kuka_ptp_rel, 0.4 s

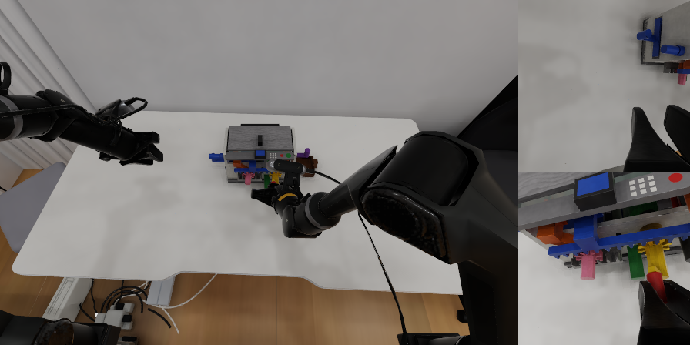R joints 49 129 -52 44 -36 2, 357 -32 92, 70 20 -68, 3 -96 -26, 13. L joints 7 100 -56 -40 39 25, 366 254 207, 28 -36 -89, 7 -92 39, 22. Camera 22 -2 684, 54 2 -84, 3 -100 0

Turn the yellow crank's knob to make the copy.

R: PTP_REL {A1 1.20, A2 2.65, A3 -2.51, A4 1.36, A5 -0.37, A6 -0.27}
R: GRIP(5.3)
L: GRIP(21.4)
